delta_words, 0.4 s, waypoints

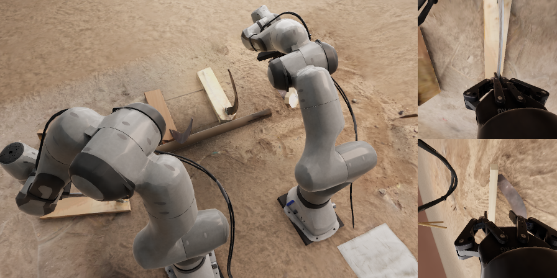R 395 1040 1010, 53 75 -40, -68 65 34, 64. L -559 1015 364, -7 100 -1, 10 0 -100, 4. Camera 1132, 0 86 52, 100 0 0

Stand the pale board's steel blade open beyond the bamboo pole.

R right 22 down 1 away 2 tipnear 1 cw 4 tipright 1 close 1 L right 33 up 51 away 2 tipnear 1 tipleft 8 close 4
